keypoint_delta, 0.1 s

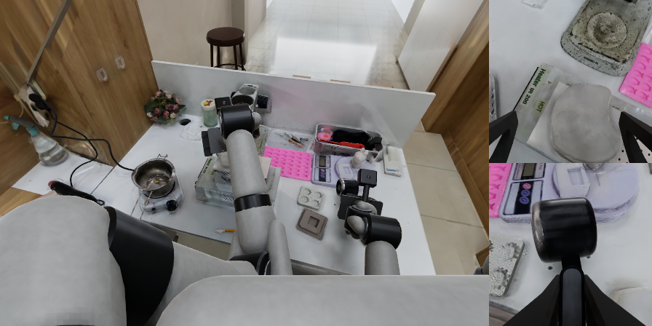R 315 604 413, 17 65 74, 97 0 -23, 19. L -54 474 525, -14 79 60, 98 1 21, 89. Base. Camera 679, -1 72 69, 100 1 0

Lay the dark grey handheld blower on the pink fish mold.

R500498501518499496480499505 L500500500504500501496500499
